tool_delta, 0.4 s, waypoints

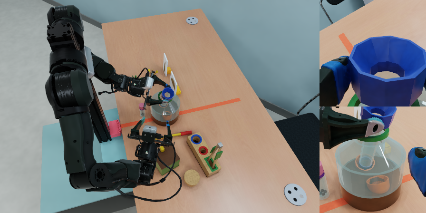R -15 719 431, 19 -1 98, 98 1 -19, 80. L 32 740 575, 97 17 -15, -20 33 -92, 50. Camera 922, 0 82 57, 100 0 0

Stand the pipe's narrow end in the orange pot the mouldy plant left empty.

R499498501499500500497 L500500500500501500464
